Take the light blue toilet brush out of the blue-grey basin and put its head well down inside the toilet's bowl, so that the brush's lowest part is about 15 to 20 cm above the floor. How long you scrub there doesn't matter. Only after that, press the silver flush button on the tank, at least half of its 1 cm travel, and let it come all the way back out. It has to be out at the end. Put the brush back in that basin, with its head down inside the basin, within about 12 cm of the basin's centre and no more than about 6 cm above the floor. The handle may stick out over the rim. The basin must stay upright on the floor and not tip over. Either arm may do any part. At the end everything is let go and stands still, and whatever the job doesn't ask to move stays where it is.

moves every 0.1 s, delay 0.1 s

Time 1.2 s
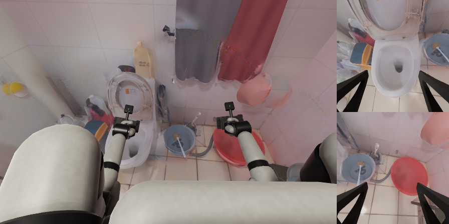C545 R588655385516564575598478498089e574604267 L441659382484567573597524499089e454604266

B514513484
B515513483
B515512483
B515512483
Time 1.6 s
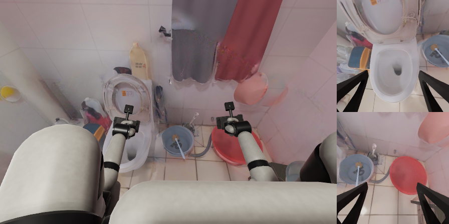C545 R588655385516564575598478498089e574604267 L441659382484567573597524499089e454604266

B515513483
B514513484
B514513484
B514513484
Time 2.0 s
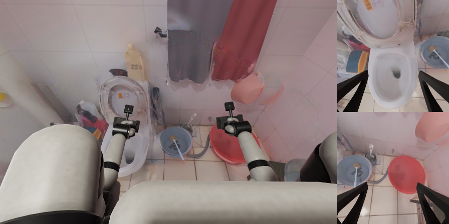C545 R588655385516564575598478498089e574604267 L441659382484567573597524499089e454604266

B514513483
B515513483
B515513483
B515513483
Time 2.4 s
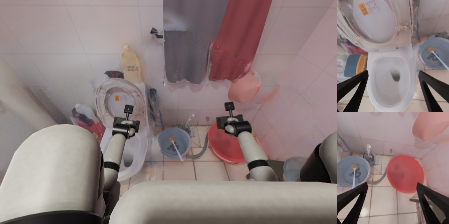C545 R588655385516564575598478498089e574604267 L441659382484567573597524499089e454604266

B515513484
B514513484
B514513484
B514513484
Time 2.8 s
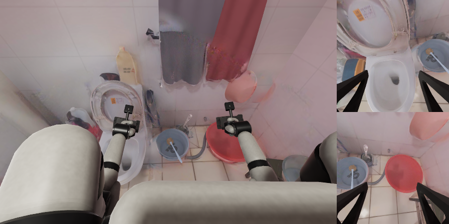C545 R588655385516564575598478498089e574604267 L441659382484567573597524499089e454604266

B514513483
B515513483
B515513483
B515513483
